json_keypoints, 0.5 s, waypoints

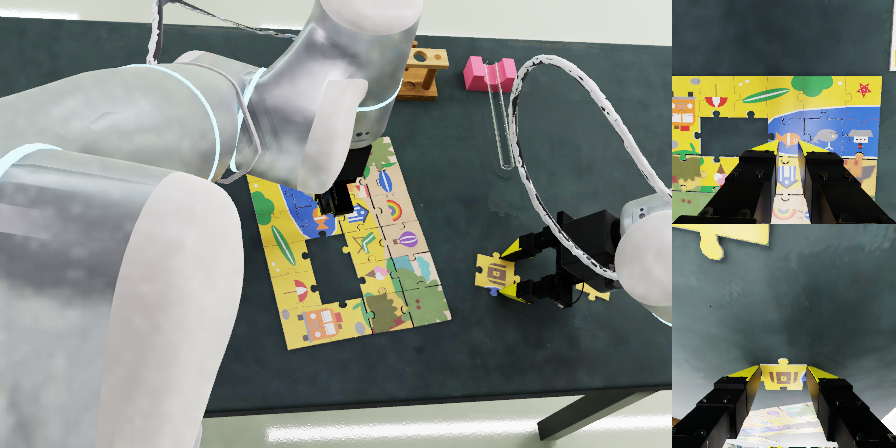R 529 -201 15, 13 49 -86, -97 26 0, 50. L 624 70 51, 0 0 -100, 98 18 0, 17. Camera 145 206 850, 48 -16 -86, -7 -99 15
{"right": {"points": [513.8, -259.0, 118.4, 563.4, -209.6, 14.7, 495.4, -191.5, 14.7]}, "left": {"points": [624.3, 69.8, 170.8, 642.0, 72.9, 50.8, 605.4, 66.2, 50.9]}}

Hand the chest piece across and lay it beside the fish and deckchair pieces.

{"right": {"points": [518.0, -256.5, 132.7, 563.8, -206.8, 28.5, 502.2, -191.0, 28.4]}, "left": {"points": [599.1, 36.3, 182.6, 617.2, 38.6, 62.6, 581.6, 31.7, 62.6]}}
